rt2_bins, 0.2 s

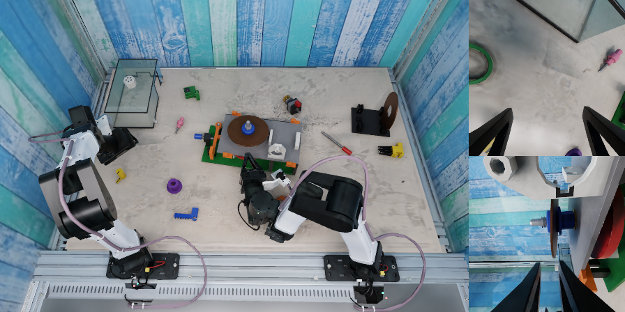R 284 8 125, 99 14 3, 2 7 -100, 18. L 344 395 88, 48 -17 -86, 39 -83 39, 70. Camera -177 29 949, 49 2 -87, 2 -100 -2

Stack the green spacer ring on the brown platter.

0 128 128 128 128 127 128 205 127 142 125 146 130 126 56
